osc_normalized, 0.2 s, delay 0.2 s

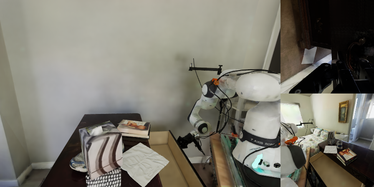R 346 -401 -252, 71 40 -58, 51 26 82, 17. Camera 294 672 513, 34 -90 -27, -93 -36 4

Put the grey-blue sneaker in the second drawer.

[-0.028, -0.002, 0.240, -0.078, 0.050, 0.041, -0.29]
